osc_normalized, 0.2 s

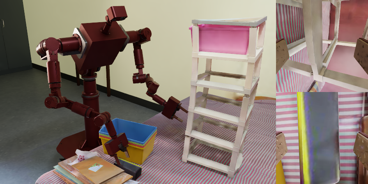R 479 -198 92, 39 13 -91, 17 -98 -7, 74. L 552 272 256, 88 28 -39, 37 12 92, 74. Camera 1510 -999 1000, -70 63 -34, 67 75 0

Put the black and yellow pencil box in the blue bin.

[0.009, 0.012, -0.077, 0.000, 0.000, 0.000, -1.00, 0.000, 0.000, 0.000, 0.000, 0.000, 0.000, -1.00]
